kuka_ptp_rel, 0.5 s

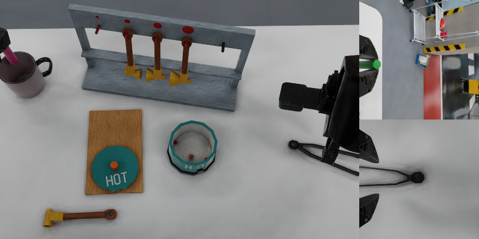R joints -80 -52 102 -95 -12 63 57, 445 -371 49, -5 -17 -98, 95 -31 0, 55. L joints -38 61 -39 -102 84 27 37, 635 352 214, 85 6 -52, 8 -100 0, 15. Camera 147 2 865, 41 -4 -91, -2 -100 3

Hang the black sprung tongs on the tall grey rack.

R: PTP_REL {A1 4.44, A2 1.08, A3 -1.69, A4 4.51, A5 -1.53, A6 -2.44, A7 -3.91}
R: GRIP(55.5)
L: PTP_REL {A1 3.00, A2 -4.04, A3 -3.09, A4 6.35, A5 -5.56, A6 -4.81, A7 -4.02}
L: GRIP(0.0)
